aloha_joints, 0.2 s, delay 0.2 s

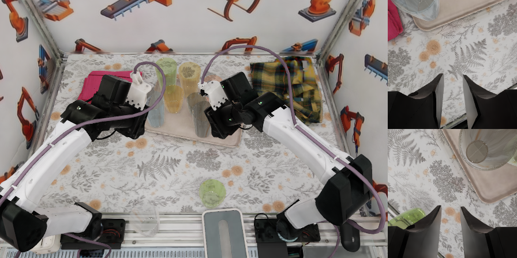R joints 35 83 74 -47 -12 -8, 270 -84 187, 33 48 -81, 74 -67 -10, 26. L joints -28 72 70 -51 3 4, 263 155 210, 49 -35 -80, -54 -84 4, 26. Camera -166 -4 960, 49 -1 -87, 0 -100 1
[-0.496, 1.250, 1.219, -0.894, 0.049, 0.063, 0.28, 0.603, 1.455, 1.294, -0.814, -0.212, -0.140, 0.27]

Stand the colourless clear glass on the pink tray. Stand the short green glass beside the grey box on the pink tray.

[-0.636, 1.021, 1.053, -1.002, 0.122, 0.151, 0.31, 0.722, 1.270, 1.057, -0.734, -0.101, -0.001, 0.27]
